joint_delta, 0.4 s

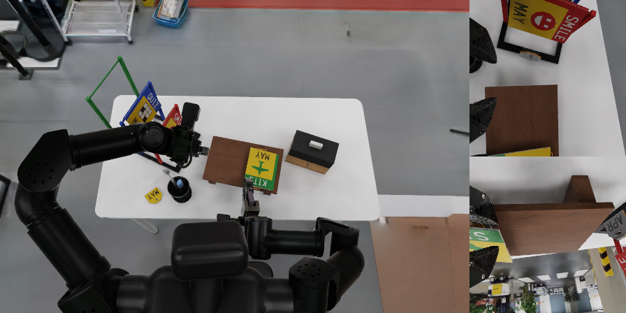R joints -38 -41 88 -131 -19 81 -52, 412 -108 110, 92 8 -40, 40 -12 91, 28. L joints -127 34 -126 -109 164 24 52, 474 83 281, 33 -7 -94, -19 -98 0, 47. Camera 35 -48 1315, 37 -1 -93, 2 -100 2

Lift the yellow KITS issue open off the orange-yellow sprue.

R544494510563533373373492 L500500500500500500500501
